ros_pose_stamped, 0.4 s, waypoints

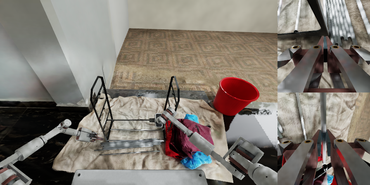R 680 -126 158, 55 -2 -84, 84 1 55, 9. L 579 297 49, 17 -61 -78, -97 4 -24, 0. Base. Camera 113 1 1029, 71 0 -71, 0 -100 0
right_pose: {position: {x: 0.6800, y: -0.1259, z: 0.1583}, orientation: {x: 0.677, y: 0.678, z: 0.195, w: 0.208}}
right_gripper: {position: 0.0086}
left_pose: {position: {x: 0.5791, y: 0.2967, z: 0.0491}, orientation: {x: 0.627, y: -0.704, z: 0.300, w: 0.148}}
left_gripper: {position: 0.0000}
base: {forward: 0.0000, left: 0.0000, turn_left: 0.000}

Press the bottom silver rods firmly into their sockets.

right_pose: {position: {x: 0.6808, y: -0.1262, z: 0.1586}, orientation: {x: 0.677, y: 0.678, z: 0.194, w: 0.208}}
right_gripper: {position: 0.0059}
left_pose: {position: {x: 0.5842, y: 0.2945, z: 0.0467}, orientation: {x: 0.627, y: -0.704, z: 0.299, w: 0.149}}
base: {forward: -0.0001, left: 0.0000, turn_left: 0.000}
